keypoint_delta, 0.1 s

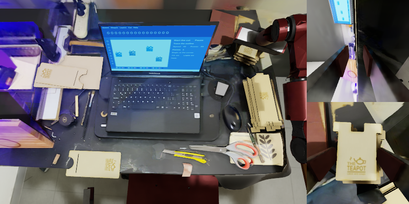R 364 661 422, 22 88 42, 91 -3 -42, 71. L -288 720 -150, -6 1 100, 0 100 -1, 26. Camera 717, -6 96 27, 100 6 0

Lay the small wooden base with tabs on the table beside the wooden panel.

R500490498507500497493500503 L500500500500496500500505500
